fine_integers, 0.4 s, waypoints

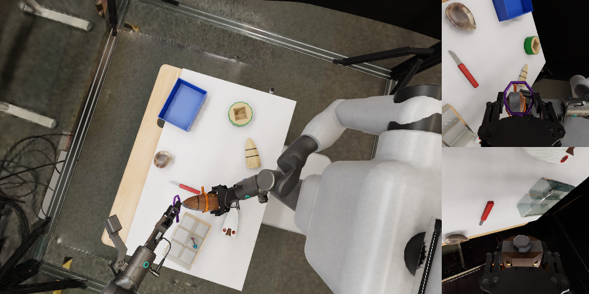R 322 89 157, 55 52 -65, -37 85 37, 59. L 435 117 241, -19 -77 -61, -42 -49 76, 50. Camera 325 -62 927, 2 -6 -100, -97 -25 -1
32189,8923,15713,-2909,23508,6462,5851,43531,11696,24114,21429,-5865,305,5016

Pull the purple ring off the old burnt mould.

32208,8919,15726,-2927,23516,6473,1754,40040,17266,25652,21727,-6772,2673,802
